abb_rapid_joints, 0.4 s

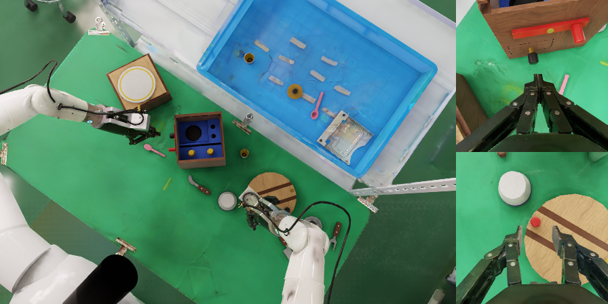R joints 115 -53 -102 62 -67 -67 24, 426 -172 91, 3 35 -94, 100 -9 0, 42. L joints -109 26 112 -78 48 40 -16, 425 230 80, 31 -50 -81, -85 -52 0, 0. Camera 329 -141 1539, 13 10 -99, 60 -80 0
T_ROB_R: MoveAbsJ [115.3,-52.6,-102.2,62.1,-67.2,-67.4,24.5], vmax, fine, tool0;
T_ROB_R: g_MoveTo 41.7;
T_ROB_L: MoveAbsJ [-109.0,25.6,112.4,-78.4,47.7,39.6,-16.4], vmax, fine, tool0;
T_ROB_L: g_MoveTo 0.0;

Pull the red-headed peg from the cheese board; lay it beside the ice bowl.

T_ROB_R: MoveAbsJ [110.1,-55.0,-102.6,60.6,-68.6,-62.4,24.3], vmax, fine, tool0;
T_ROB_R: g_MoveTo 41.2;
